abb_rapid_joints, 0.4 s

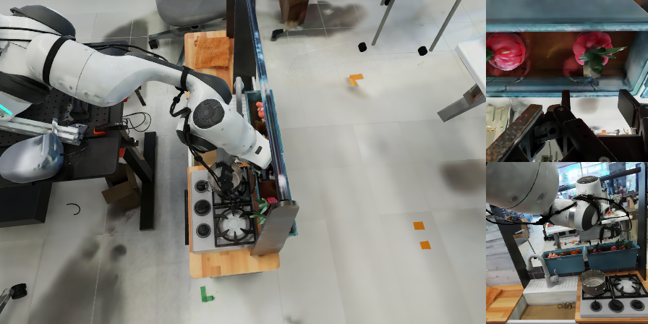R joints -31 81 21 -39 -9 146 -29, 845 -317 312, 50 1 -87, -3 100 -1, 54. Camera 717 -680 1100, 4 44 -90, 100 -7 1
MoveAbsJ [-31.3,81.1,21.2,-39.0,-8.9,146.1,-28.6], vmax, fine, tool0;
g_MoveTo 53.6;

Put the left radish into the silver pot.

MoveAbsJ [-31.7,83.2,20.8,-39.5,-9.0,146.6,-28.8], vmax, fine, tool0;
g_MoveTo 53.5;
